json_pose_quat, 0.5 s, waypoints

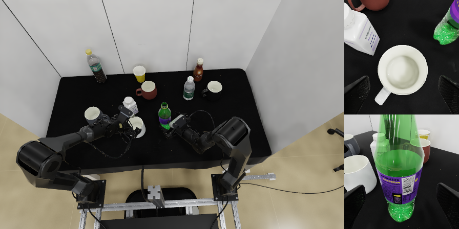R 293 -60 127, 72 61 -33, 65 -76 0, 100. L 279 131 112, 43 -31 -85, -58 -81 0, 100. Camera -132 -44 977, 47 -3 -88, -5 -100 1
{"right": {"position": [0.293, -0.060, 0.127], "rotation": [0.199, -0.764, -0.281, -0.545], "gripper": 0.100}, "left": {"position": [0.279, 0.131, 0.112], "rotation": [0.084, 0.916, -0.295, 0.260], "gripper": 0.100}}

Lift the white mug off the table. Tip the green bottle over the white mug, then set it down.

{"right": {"position": [0.264, -0.085, 0.162], "rotation": [0.200, -0.758, -0.281, -0.553], "gripper": 0.101}, "left": {"position": [0.262, 0.145, 0.165], "rotation": [0.083, 0.916, -0.295, 0.259], "gripper": 0.101}}
